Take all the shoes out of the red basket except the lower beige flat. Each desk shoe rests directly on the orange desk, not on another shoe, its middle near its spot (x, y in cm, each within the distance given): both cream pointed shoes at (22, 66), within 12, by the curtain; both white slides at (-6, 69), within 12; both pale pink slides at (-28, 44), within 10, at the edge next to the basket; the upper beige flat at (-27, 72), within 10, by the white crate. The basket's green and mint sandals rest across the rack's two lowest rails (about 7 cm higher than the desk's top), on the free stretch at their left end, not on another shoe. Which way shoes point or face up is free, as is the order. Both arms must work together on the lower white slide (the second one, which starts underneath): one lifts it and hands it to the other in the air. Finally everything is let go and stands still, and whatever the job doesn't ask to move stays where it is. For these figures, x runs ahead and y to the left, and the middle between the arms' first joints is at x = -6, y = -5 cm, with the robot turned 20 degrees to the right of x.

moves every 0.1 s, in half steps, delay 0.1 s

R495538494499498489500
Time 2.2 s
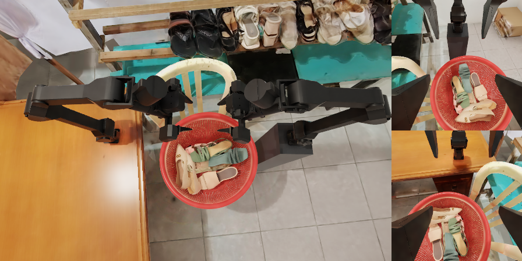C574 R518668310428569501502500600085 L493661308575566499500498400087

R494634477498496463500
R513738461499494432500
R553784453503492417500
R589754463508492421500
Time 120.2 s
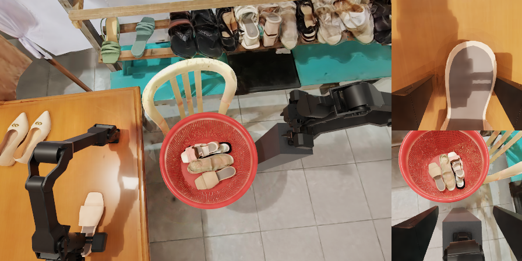C574 R575682308460592502504499600070 L393725204499598481400498497073

hold
hold
L502490504
L500476504
L500468504
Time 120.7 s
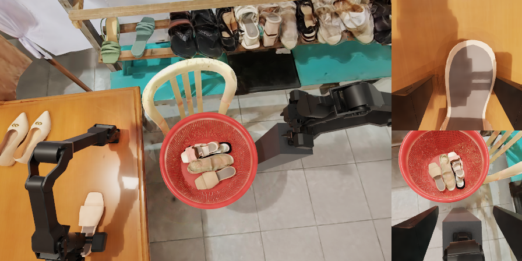C574 R575682308460592502504499600070 L394723205499598481400498497073

L500468504
L500470504
L501470506
L500470504
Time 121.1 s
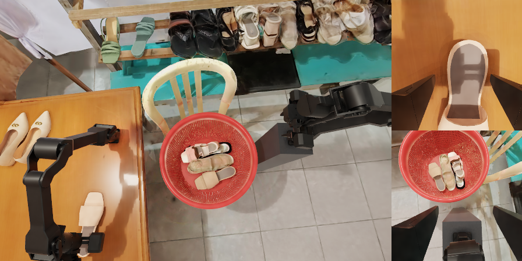C574 R575682308460592502504499600070 L394716206499598481400498497073

L500468504
L499480503
L501490502
hold
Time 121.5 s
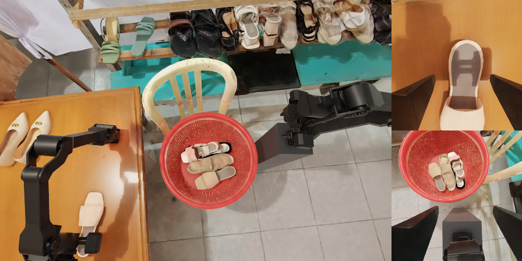C574 R575682308460592502504499600070 L394713206499598481400498497073

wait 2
L511502499500496500500
L546504494498486501500
L594510494496470502500
L636514499496456502500
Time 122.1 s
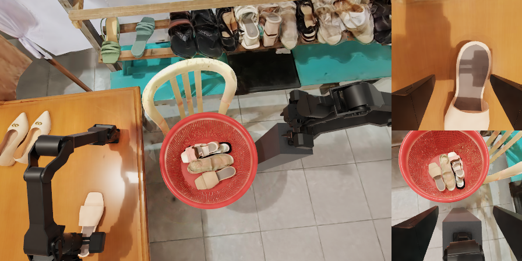C574 R575682308460592502504499600070 L402714205500598480401498488073

L665518509496444502500
L686520526496438502500
L694522547494434501500
L692522567494432501500
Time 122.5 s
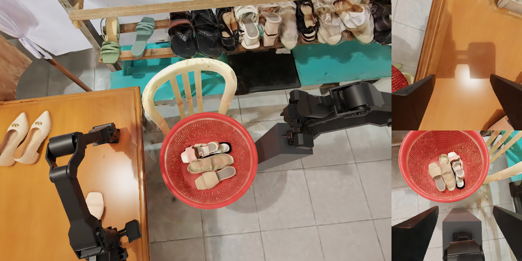C574 R575682308460592502504499600070 L438718210508597479414496448073

L677522583494434501500
L657518590496442500500
L626516587496450500500
L590512571497462499500
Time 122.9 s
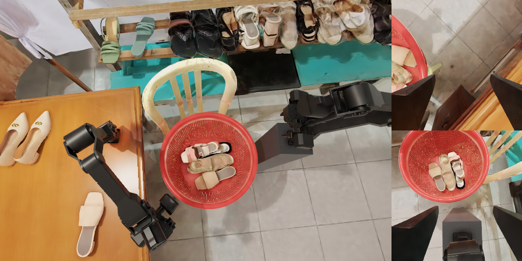C574 R575682308460592502504499600070 L472722228518596481446493416073

L554508545497476499500
L520504519500492500500
L503500503
hold
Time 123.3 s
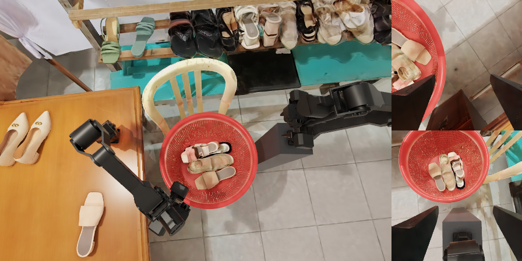C574 R575682308460592502504499600070 L477722232520596482452493413073

hold
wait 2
L512508508500496500500
L541530523500486500500
L578560550500476500500
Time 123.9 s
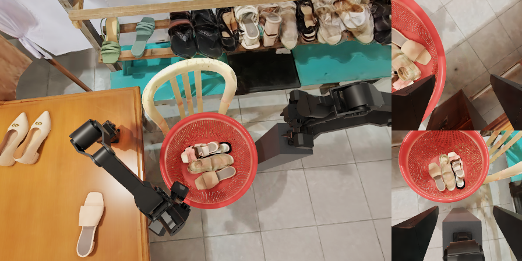C574 R575682308460592502504499600070 L480724233520596482455493411073

L612588580497464499500
L629610616497454497500
L628626648498448496500
L614632674498446496500
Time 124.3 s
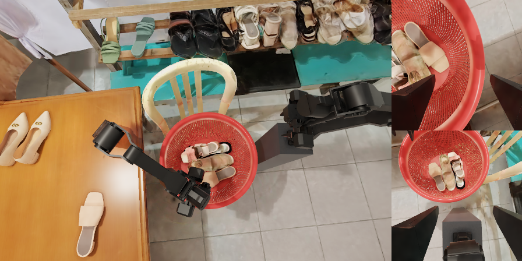C574 R575682308460592502504499600070 L504745255526596488482492402073

L590634690498446496500
L560628695498446496500
L533614685500452496500
L508598660500458496500
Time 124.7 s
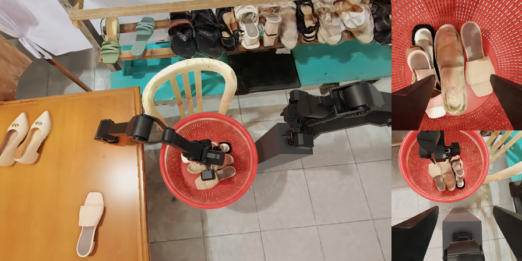C574 R575682308460592502504499600070 L517770293532595498519491402073

L497572621500468496500
L493544571499480498500
L499516527500494500500
L500504504
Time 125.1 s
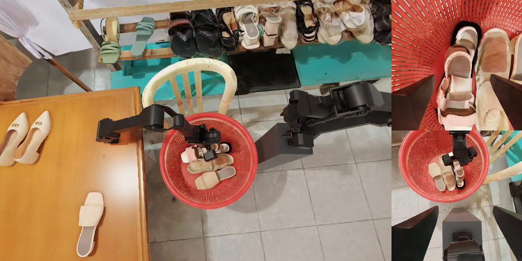C574 R575682308460592502504499600070 L516780310533594503534491406073

hold
hold
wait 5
L503510501
L505522502499498498500
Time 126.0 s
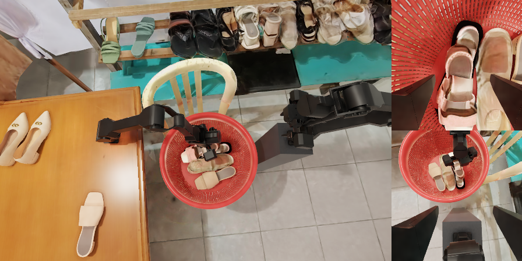C574 R575682308460592502504499600070 L516781309533594503534491406073

L507528501500498496500
L507530501
L506520499
L505520502
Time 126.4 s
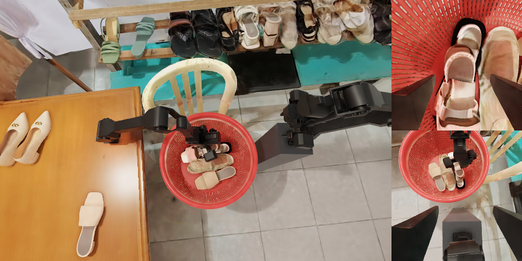C574 R575682308460592502504499600070 L517787309535594503534491406073

L506524499501502497500
L507530501
L507528501501500497500
L507518501
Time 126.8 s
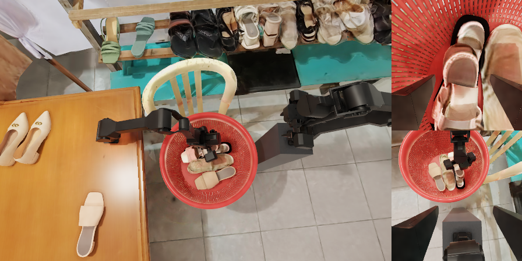C574 R575682308460592502504499600070 L518792310536593503533491406073

L509518500
L512522501
L514524502
L512526503
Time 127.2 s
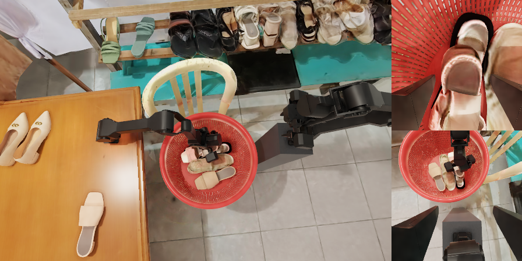C574 R575682308460592502504499600070 L520796310536593504533491406073

L512522501
L504512500
hold
L501500502502500499460
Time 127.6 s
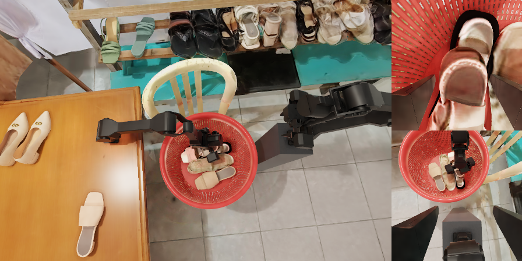C574 R575682308460592502504499600070 L521799310536593504534491406066

L503498501502500499460
L500500500500500500460
L500500500500500500460
L500500500500500500460
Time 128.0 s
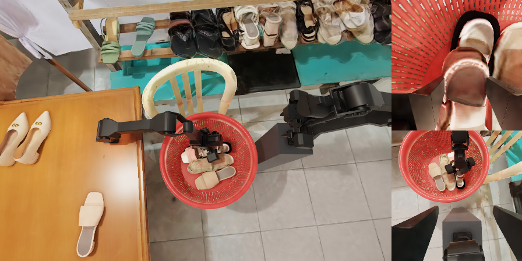C574 R575682308460592502504499600070 L521799310536593504534491406044

L500500500500500500460
hold
L500488500
L500476500
L497472499
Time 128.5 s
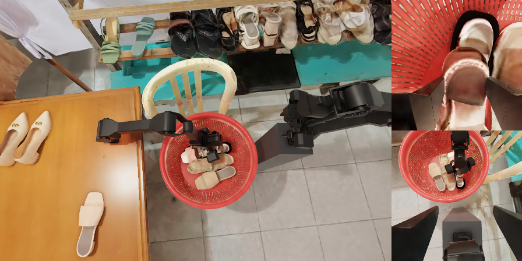C574 R575682308460592502504499600070 L521796310536593504534492406044

L502468499
L503468501
L500468500
L500470500
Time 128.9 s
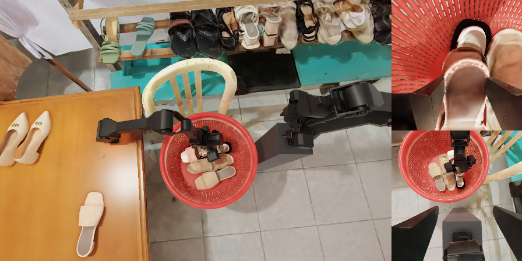C574 R575682308460592502504499600070 L521790310536593504534492406044

L503468501
L503478501
L500492500
hold
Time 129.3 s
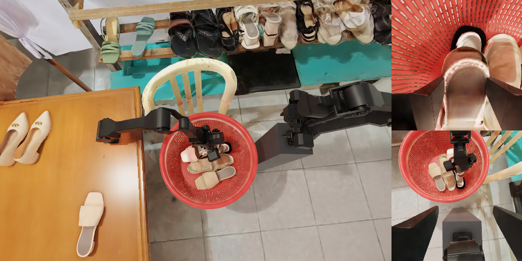C574 R575682308460592502504499600070 L521787310536593504534492406044

hold
hold
L507490490499502498490
L514468465501512497490
L525438425505526497490
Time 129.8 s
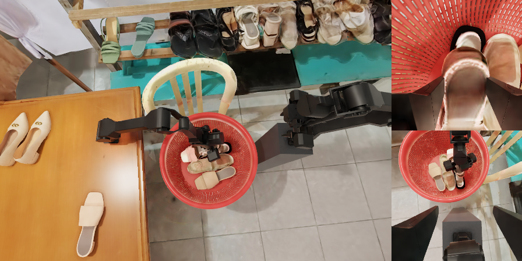C574 R575682308460592502504499600070 L522785308536593504531491405044

L529404383506540495490
L524376348507552492490
L503352322509560491490
L478332301510566489490
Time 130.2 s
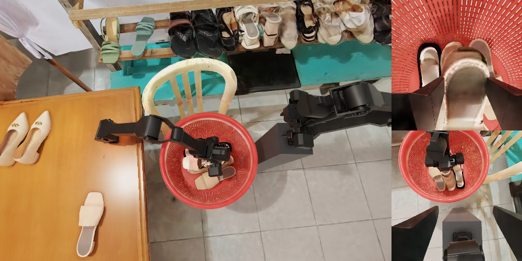C574 R575682308460592502504499600070 L526763280540592495497495400044

L442316291509570487490
L407306294509574487490
L370302311508576485490
L341306338508576483490
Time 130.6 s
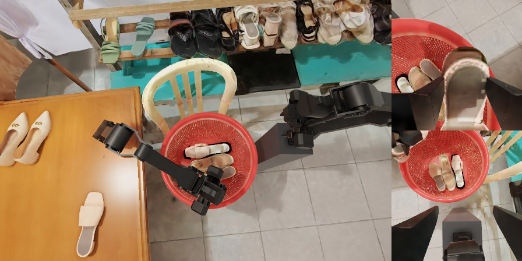C574 R575682308460592502504499600070 L505720235541588476443504418044

L321318371508572483490
L316336407506568484490
L324354443504562485490
L341376470502554486490
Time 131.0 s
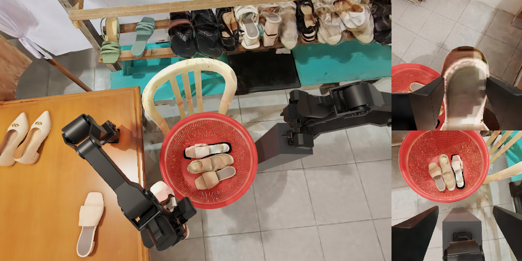C574 R575682308460592502504499600070 L474691218536585462415513449044

L367404489502544490490
L402430499500532491490
L444460504501518493490
L478484504501506497490
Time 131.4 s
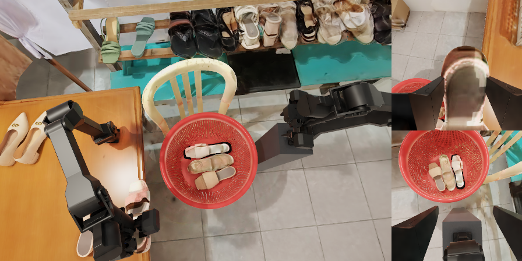C574 R575682308460592502504499600070 L452676217531584455406519471044

L496496502
hold
hold
hold
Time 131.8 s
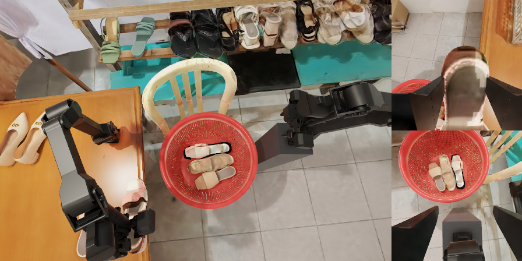C574 R575682308460592502504499600070 L451676217531584455406519472044

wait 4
L496502495500502500490
L477508484501508502490
L450514468500514504490
L421526453503520507490
L394534443506526508490
L371538441506530508490
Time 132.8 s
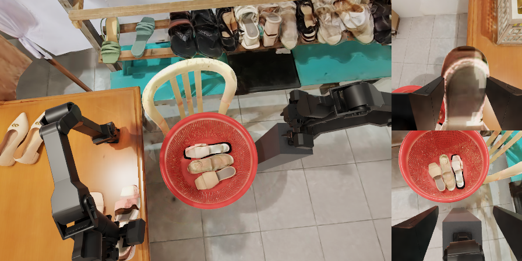C574 R575682308460592502504499600070 L435680208521586453402516487044

L347544445506534508490
L323550452509538509490
L304556468511540510490
L291556487512542508490
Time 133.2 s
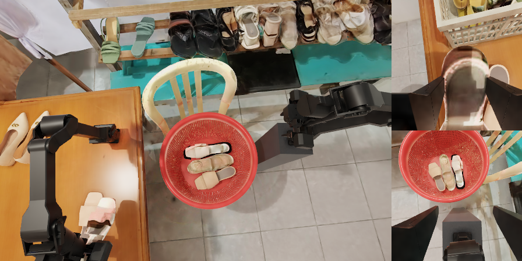C574 R575682308460592502504499600070 L399690200503589455402510514044

L285558507512544508490
L283560530513544505490
L285562556515544504490
L295560576514542502490
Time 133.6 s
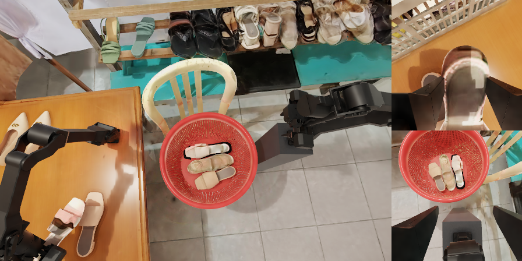C574 R575682308460592502504499600070 L361701206489593464409505541044

L309558593513540500490
L330556603513538499490
L351550611511536499490
L376546608510532498490
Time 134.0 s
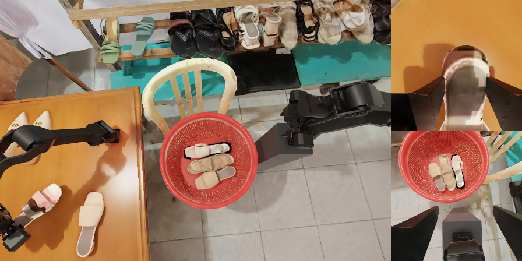C574 R575682308460592502504499600070 L327711226481595476423501564044

L401542601510526498490
L424534588508522498490
L449526566505514497490
L472516539504508498490
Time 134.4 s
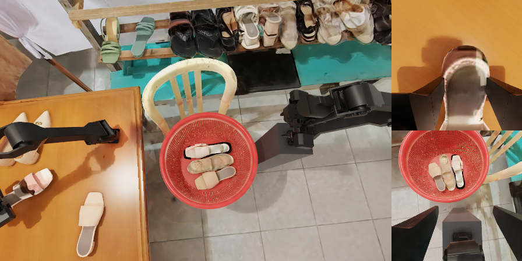C574 R575682308460592502504499600070 L310718243480597484435499576044

L488508517
hold
hold
hold
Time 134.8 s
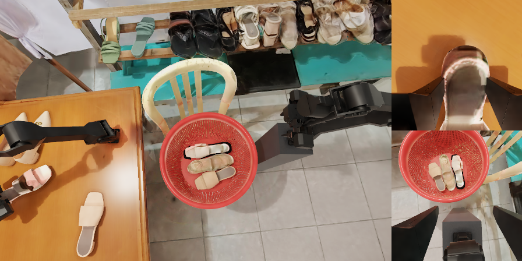C574 R575682308460592502504499600070 L309719245480597484435499576044

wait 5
L501512502501500497490
L502524504505502496490
L504530500506502495490
L504526498505500496490
L503514501503500497526
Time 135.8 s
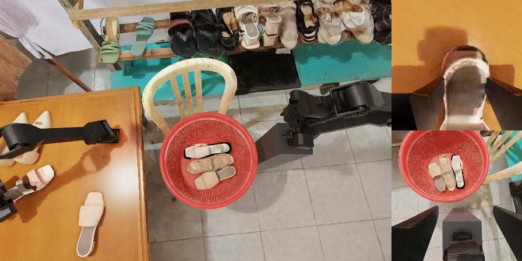C574 R575682308460592502504499600070 L310724245483598488435498576044

L500502500502500499526
L497498499500500500525
L500502500500500500505
hold
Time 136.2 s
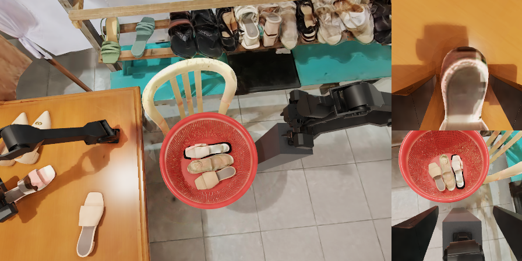C574 R575682308460592502504499600070 L310724245483598488436498576071

hold
hold
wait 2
L502488504500500500508
L504476505500500500508
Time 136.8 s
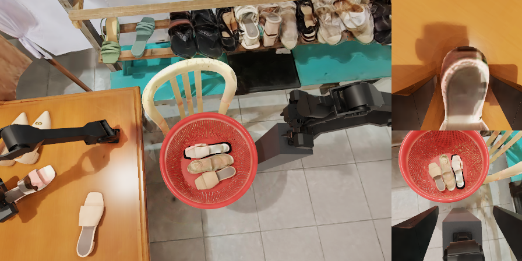C574 R575682308460592502504499600070 L310724245483598488435498576072

L505470502500500500505
L503470503
L505472502
L503468503
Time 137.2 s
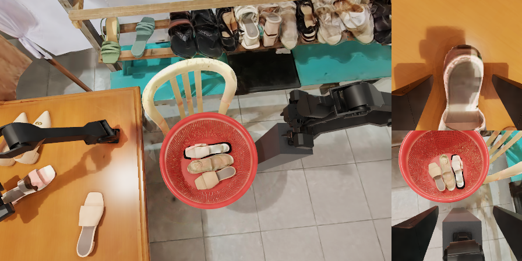C574 R575682308460592502504499600070 L311718246483598488435498576078

L503468503
L503470503
L503480501
L499490503
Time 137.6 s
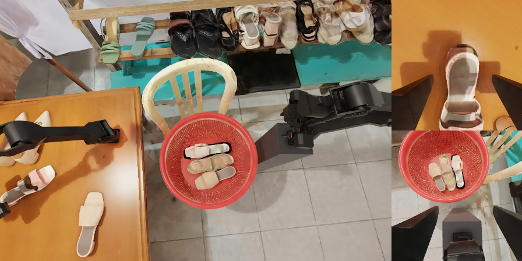C574 R575682308460592502504499600070 L311712246483598488435498576078

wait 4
L504502494
L514500478500492500500
L531500457498484501500
L551500434498476501500
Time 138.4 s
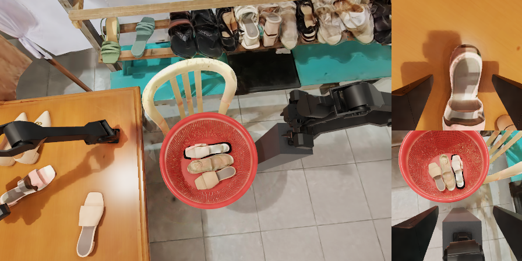C574 R575682308460592502504499600070 L314712243483598487432498573078

L569498417499468503500
L590496403497462503500
L610498394495456504500
L631496393495450504500
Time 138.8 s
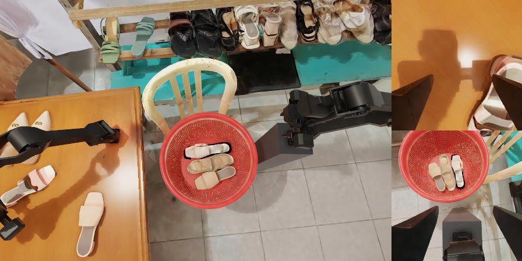C574 R575682308460592502504499600070 L334712221486597480414498550078

L653496393495446503500
L672496400495442503500
L688496411495438503500
L704494427493438503500
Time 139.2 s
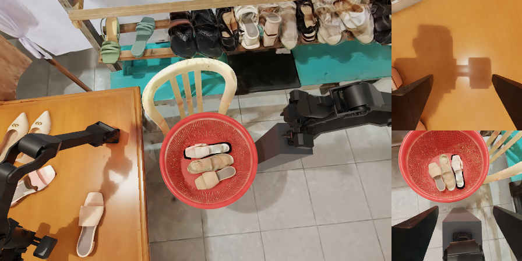C574 R575682308460592502504499600070 L369711202494596472401497511078

L715494446492436502500
L724496469492434502500
L725494490492434502500
L724494513492436502500
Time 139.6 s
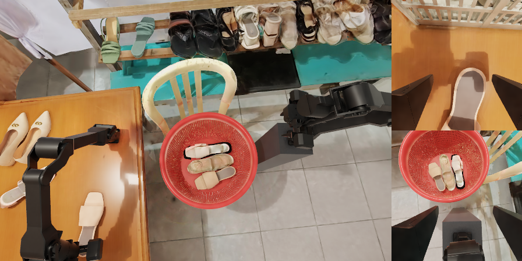C574 R575682308460592502504499600070 L414710197507594467406496467078

L720494532493436499500
L708496553493438499500
L693494569493440499500
L675496582495444498500
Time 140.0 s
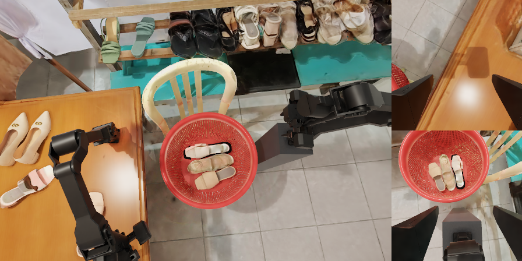C574 R575682308460592502504499600070 L450709206520593469425494434078

L657494586495448498500
L633496588495454498500
L614496584495458498500
L590498580495464498500
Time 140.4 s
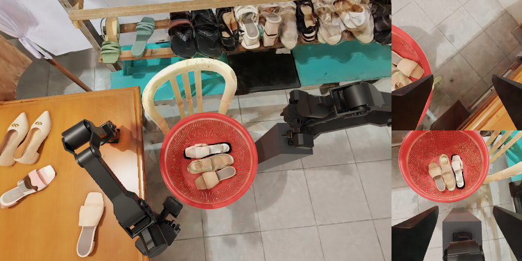C574 R575682308460592502504499600070 L478708223531591474450493413078

L569498567497472497500
L550500550497480499500
L529500529499488498500
L510500513
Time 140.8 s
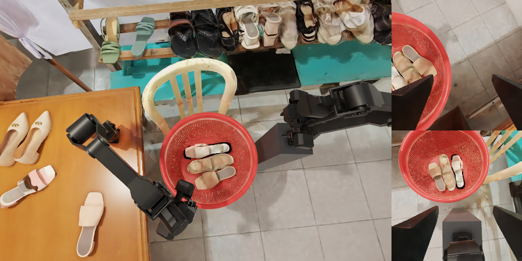C574 R575682308460592502504499600070 L489708233537590478464492407078

hold
hold
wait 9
L508512503501498502500
L532546516502492504500
